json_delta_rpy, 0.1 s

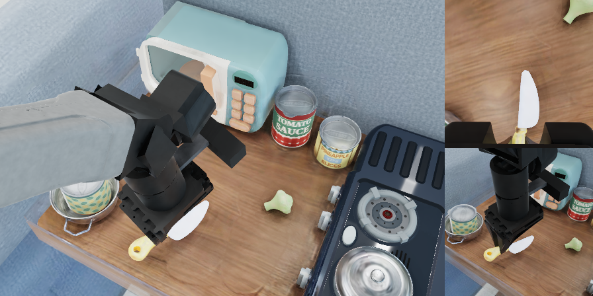R 218 -4 50, 21 0 -98, -29 -95 -6, 14. Camera 18 -218 623, 52 28 -81, 47 -88 0

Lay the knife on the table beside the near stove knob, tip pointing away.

{"arm": {"position": {"x": 1.2, "y": -8.6, "z": -0.3}, "rotation": {"roll": -0.1, "pitch": 0.0, "yaw": 0.7}, "grip": 0.00}}
